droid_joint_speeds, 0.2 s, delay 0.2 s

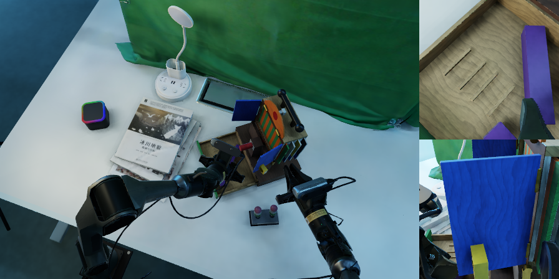R joints 9 90 -34 -43 -49 29, 381 -120 192, 75 63 -19, 64 -77 -6, 12. L joints -44 110 -63 63 24 -85, 393 53 57, 63 -11 -77, -15 -99 2, 27. Camera 31 -19 1020, 39 15 -91, 35 -94 0

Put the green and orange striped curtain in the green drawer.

[0.00, 0.00, 0.00, 0.00, 0.00, 0.00, 0.88, 0.00, -0.01, 0.01, 0.01, 0.00, -0.01, 0.74]
